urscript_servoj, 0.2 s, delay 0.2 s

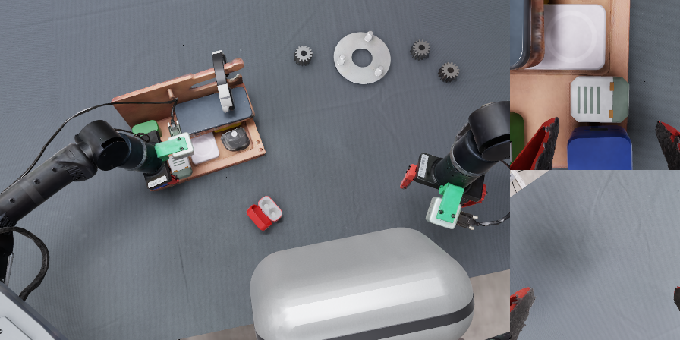R joints 43 118 -36 10 -86 -66, 256 -263 203, -16 9 -98, 52 86 0, 98. L joints -25 136 -77 5 63 27, 448 206 75, 3 -34 -94, -99 -11 1, 66. Camera 165 84 1024, 24 -5 -97, -21 -98 0
servoj([0.7479, 2.0646, -0.6359, 0.1719, -1.5050, -1.1582]) # right
rq_move(2) # right
servoj([-0.4393, 2.3677, -1.3518, 0.0947, 1.0958, 0.4762]) # left
rq_move(85) # left

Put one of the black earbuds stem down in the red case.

rq_move(0) # right
servoj([-0.6035, 2.1747, -1.2169, -0.0710, 1.1874, 0.5367]) # left
rq_move(166) # left
